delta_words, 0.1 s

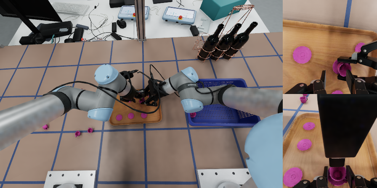R -24 662 255, -73 68 -12, -16 0 99, 35. L -51 634 248, 29 96 5, 94 -29 15, 39. Camera 697, -4 91 41, 100 5 0

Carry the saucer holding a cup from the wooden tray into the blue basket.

R away 1 tipaway 0 close 9 L left 20 up 1 near 1 cw 1 close 1
